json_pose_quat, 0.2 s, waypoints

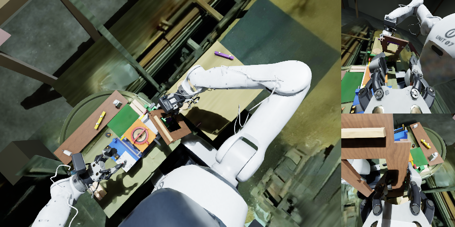R 318 -189 312, 12 87 -48, 97 -21 -14, 45. L 314 67 438, -21 -98 -1, -89 19 42, 60. Camera 231 -151 1132, 7 -8 -99, -73 -68 0
{"right": {"position": [0.318, -0.189, 0.312], "rotation": [0.362, -0.692, -0.513, -0.356], "gripper": 0.045}, "left": {"position": [0.314, 0.067, 0.438], "rotation": [0.631, 0.555, -0.442, 0.315], "gripper": 0.060}}

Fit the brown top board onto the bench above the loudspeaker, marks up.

{"right": {"position": [0.357, -0.127, 0.371], "rotation": [0.460, -0.657, -0.417, -0.428], "gripper": 0.000}, "left": {"rotation": [0.632, 0.555, -0.442, 0.312], "gripper": 0.061}}
